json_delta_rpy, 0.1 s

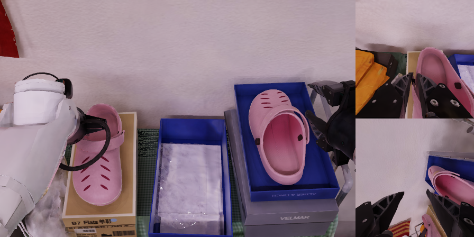R 650 -194 316, 88 29 -37, -36 -7 -93, 60. L 698 254 165, 53 0 -85, 2 -100 1, 14. Camera 177 40 861, 62 0 -78, 1 -100 0

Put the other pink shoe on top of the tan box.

{"left": {"position": {"x": 0.3, "y": -0.3, "z": -2.0}, "grip": 0.00}}
